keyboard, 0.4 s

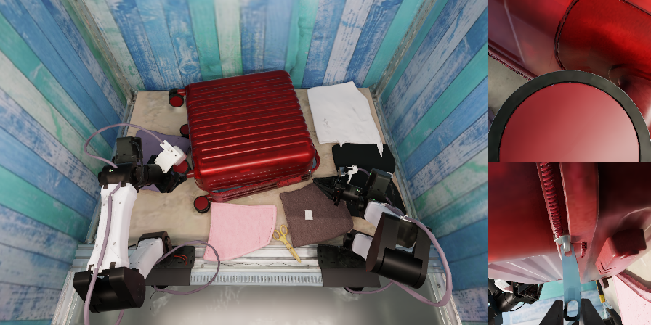R 228 822 393, -87 13 47, 4 98 -21, 9. L -223 749 394, 47 76 45, 69 0 -72, 56. Camera 947, -2 87 50, 100 2 0

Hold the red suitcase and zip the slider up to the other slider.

R> d19 r3 w8 e3 l2 x9 L> a1 r1 w1 i1 x29
